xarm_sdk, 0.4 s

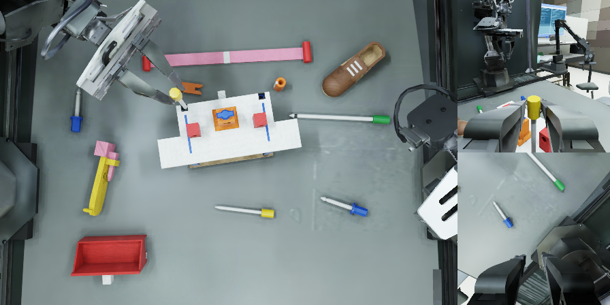R 11 -298 208, -2 -8 -100, 62 -78 5, 19. L 147 79 203, -60 -80 1, -80 60 -1, 14. Camera 24 -4 714, 7 0 -100, 0 -100 -1
right.set_servo_cartesian([10.9, -297.9, 208.2, 176.9, 3.6, 38.5])
right.set_gripper_position(257)
left.set_servo_cartesian([146.9, 78.9, 203.1, -58.2, -89.2, 111.1])
left.set_gripper_position(188)

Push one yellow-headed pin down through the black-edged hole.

right.set_servo_cartesian([14.6, -296.8, 203.2, 175.5, 4.2, 38.3])
right.set_gripper_position(249)
left.set_servo_cartesian([146.4, 79.3, 183.6, 10.4, -89.6, 42.6])
left.set_gripper_position(0)
